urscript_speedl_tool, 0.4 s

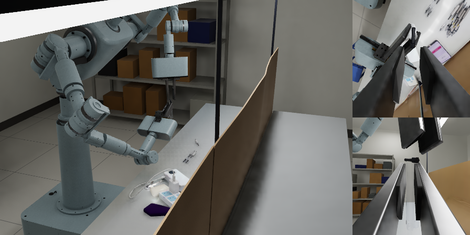R -31 569 1706, 38 -46 80, 90 -1 -44, 9. L -23 522 1697, 4 99 -17, 98 -1 19, 18. Camera 867, 0 34 94, 100 0 0

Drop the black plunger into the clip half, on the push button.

speedl(in_tool([0.000, 0.000, 0.000, 0.00, 0.00, 0.00]), a=5) # right
rq_move(245) # right
speedl(in_tool([0.001, 0.000, 0.011, 0.00, 0.00, 0.00]), a=5) # left
rq_move(204) # left
